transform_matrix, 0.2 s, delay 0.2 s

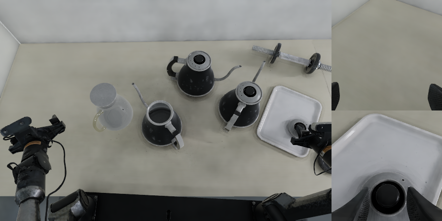R 292 -483 54, 78 6 -62, 7 -100 -1, 41. L 238 441 180, 71 42 -57, 51 -86 0, 98. Camera 4 -2 869, 40 4 -92, 3 -100 -3
right matrix: 0.620 0.072 0.781 0.292 0.037 -0.997 0.062 -0.483 0.784 -0.010 -0.621 0.054; gripper: 0.041
left matrix: 0.493 0.509 0.705 0.238 0.295 -0.861 0.415 0.441 0.819 0.003 -0.574 0.180; gripper: 0.098

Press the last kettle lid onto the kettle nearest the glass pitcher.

right matrix: 0.621 0.067 0.781 0.301 0.038 -0.998 0.055 -0.483 0.783 -0.005 -0.623 0.035; gripper: 0.042
left matrix: 0.493 0.510 0.705 0.238 0.295 -0.860 0.415 0.441 0.819 0.003 -0.574 0.180; gripper: 0.099
